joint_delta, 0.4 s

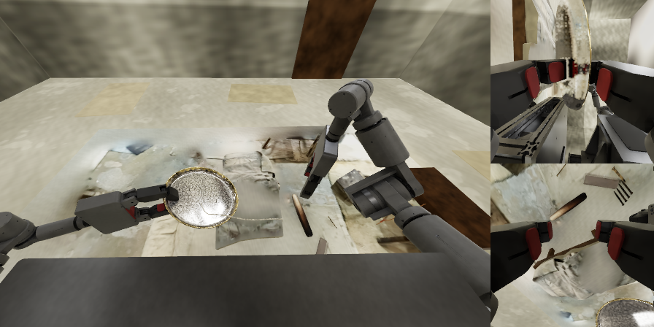R joints 164 -92 52 65 42 -125 -24, 566 -318 408, 3 -2 -100, -92 40 -4, 106. L joints -70 -58 75 -100 -121 75 3, 466 238 477, 37 -92 -8, -2 -9 100, 2. Torso joints 97. Base. Camera 137 -1 1030, 67 -3 -74, -2 -100 2

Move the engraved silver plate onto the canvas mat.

R497511510494496500506500 L527510461507479514495498 B500500500
